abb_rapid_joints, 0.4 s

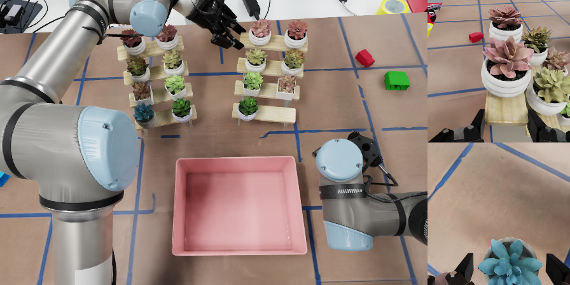R joints 91 -82 143 -164 -109 59, 394 -324 43, 19 -32 -93, -86 -50 0, 84. L joints -99 -146 -45 -79 40 91, 778 -81 178, -12 -76 -64, -99 15 0, 51. Camera 165 -18 802, 41 3 -91, -1 -100 -4
T_ROB_R: MoveAbsJ [90.8,-81.8,143.5,-163.5,-109.2,58.6], vmax, fine, tool0;
T_ROB_R: g_MoveTo 83.8;
T_ROB_L: MoveAbsJ [-98.5,-146.2,-45.5,-78.8,40.1,91.0], vmax, fine, tool0;
T_ROB_L: g_MoveTo 51.4;

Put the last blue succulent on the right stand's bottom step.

T_ROB_R: MoveAbsJ [90.8,-80.4,143.8,-165.3,-109.2,58.6], vmax, fine, tool0;
T_ROB_R: g_MoveTo 43.1;
T_ROB_L: g_MoveTo 11.3;
